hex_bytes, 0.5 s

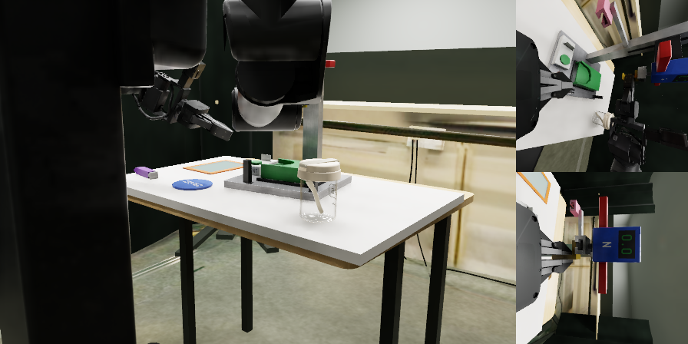R 105 53 1080, 52 0 85, 85 -1 -52, 9. L -81 140 1116, 84 47 -26, -29 0 -96, 0. Camera 276, 0 21 98, 100 0 0

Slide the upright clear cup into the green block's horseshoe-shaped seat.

801806779800800800B3F800800800800800800FFF
